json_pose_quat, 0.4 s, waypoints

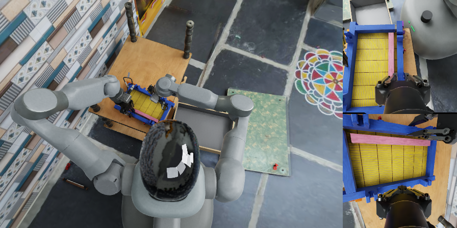R 513 157 414, 29 34 -89, 31 85 42, 0. L 370 244 406, -9 -24 -97, -93 36 0, 20. Camera -41 0 1533, 36 2 -93, 9 -100 2
{"right": {"position": [0.513, 0.157, 0.414], "rotation": [0.114, 0.188, 0.955, 0.200], "gripper": 0.000}, "left": {"position": [0.370, 0.244, 0.406], "rotation": [0.106, 0.561, -0.817, 0.075], "gripper": 0.020}}

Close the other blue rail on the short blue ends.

{"right": {"position": [0.512, 0.156, 0.411], "rotation": [0.111, 0.189, 0.956, 0.197]}, "left": {"position": [0.375, 0.242, 0.406], "rotation": [0.105, 0.562, -0.817, 0.076], "gripper": 0.000}}
